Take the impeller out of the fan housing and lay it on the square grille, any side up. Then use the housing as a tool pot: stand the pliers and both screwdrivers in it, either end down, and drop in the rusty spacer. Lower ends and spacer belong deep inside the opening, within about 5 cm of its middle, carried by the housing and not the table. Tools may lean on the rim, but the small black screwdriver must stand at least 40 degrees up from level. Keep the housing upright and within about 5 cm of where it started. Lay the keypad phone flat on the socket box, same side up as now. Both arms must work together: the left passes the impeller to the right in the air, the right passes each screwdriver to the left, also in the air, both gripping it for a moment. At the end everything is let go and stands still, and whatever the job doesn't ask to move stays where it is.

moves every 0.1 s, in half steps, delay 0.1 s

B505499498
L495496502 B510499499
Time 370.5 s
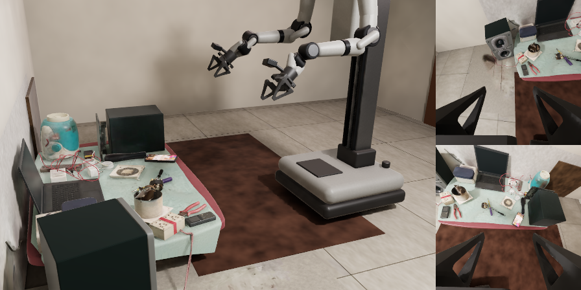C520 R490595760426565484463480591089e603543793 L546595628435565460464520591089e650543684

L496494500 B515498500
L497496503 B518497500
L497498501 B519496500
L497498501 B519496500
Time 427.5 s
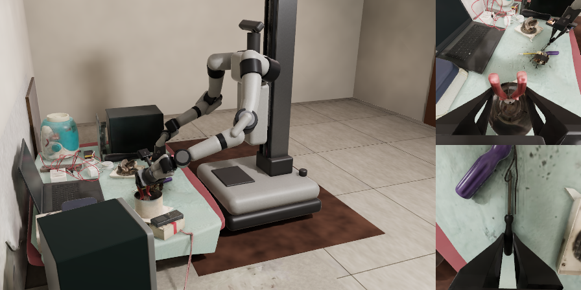C520 R425720735499598479400501506016e492634791 L424687633450561562577499563058e526619635

R497500501500500500485 L500516511501504503523
R496498500500500500485 L499506508500504500523
L502502505500504500521
L504504506
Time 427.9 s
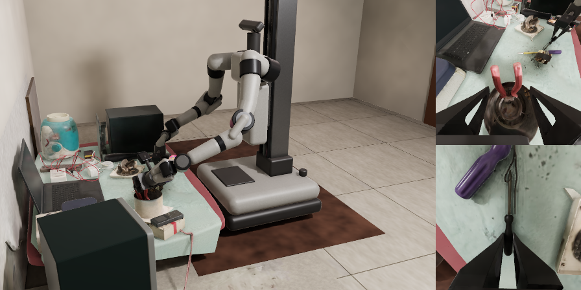C520 R425720735499598479400501506016e492634791 L422687634450559563578500563079e523620637

L508510506
L510512506
L509510504
R501498518 L505506504
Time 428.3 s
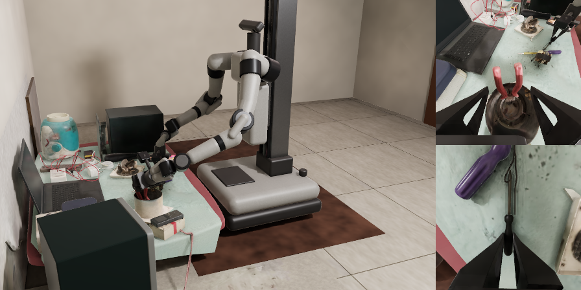C520 R425720735499598479400501506016e492634792 L422687634450560563579501562079e523620637

R502496536 L504504502
R500460532 L515476485
R507430520 L527446468
R508420471482500501490 L539422475506496492460
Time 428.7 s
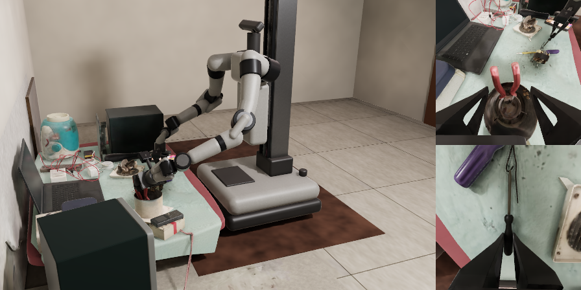C520 R425714740499598479400501506016e493632796 L425684633452560564580500561079e527618634

R507428440470502505490 L544418494513494484460
R518458425467502501490 L535444532519494480466
R527482420466502499490 L527476550520494478486
R517488433472502499490 L520494560519496480500
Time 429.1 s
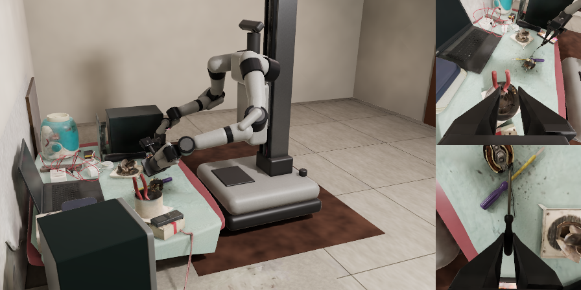C520 R426703728496592460400499507016e496632798 L431670636456558568576484563031e536614627

R511482433471502501490e517518485 L517490559518494482500
R510476424468502504490 L515480554519492480500
R508478434472504504490 L513482553518494482500
R512480434471504501490 L512486548517496485500
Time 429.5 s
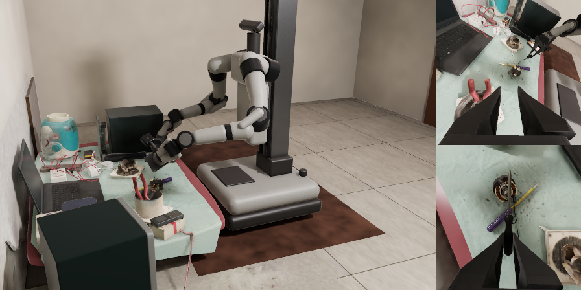C520 R428700715494583445400499509016e500637794 L434667647460554574571466562031e538614627

R511476427469502502490 L511488546515494485500
R508478434471502503490 L511490541514496486500
R509482437471502501490 L507494525508498492500
R510484433470504500490 L502500510e499492497
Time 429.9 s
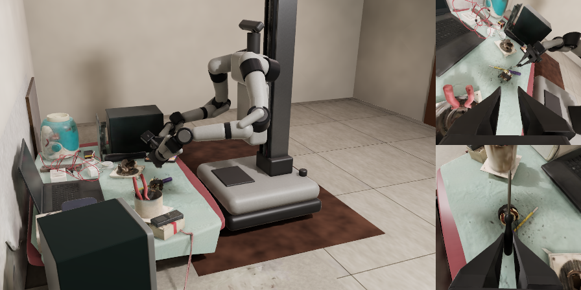C520 R429696702492570429400498509016e504642789 L435665654462550578566456561031e538614627

R512484436474504500490 L500500504
R512482436474504500490 L501500503
R512484436472502499490 L497494497
R512484440474502500490 L497494497
